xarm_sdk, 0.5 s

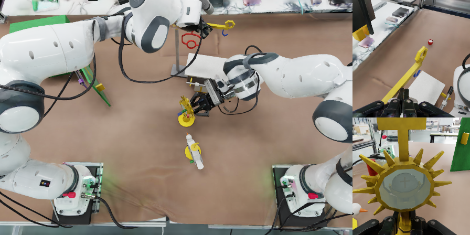R 307 -7 113, -33 87 -37, 93 36 0, 17. L 547 -84 381, 30 -64 -71, -90 -43 0, 0. Camera -38 26 1051, 32 2 -95, 0 -100 -2
right.set_servo_cartesian([307.5, -7.1, 112.8, -179.6, -68.0, 110.6])
right.set_gripper_position(169)
left.set_servo_cartesian([546.9, -83.9, 380.5, 179.7, -44.9, -64.2])
left.set_gripper_position(0)

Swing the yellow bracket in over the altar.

right.set_servo_cartesian([307.3, -7.2, 112.8, -179.6, -68.0, 110.7])
right.set_gripper_position(1)
left.set_servo_cartesian([537.7, -80.6, 427.9, 180.0, -45.2, -64.1])
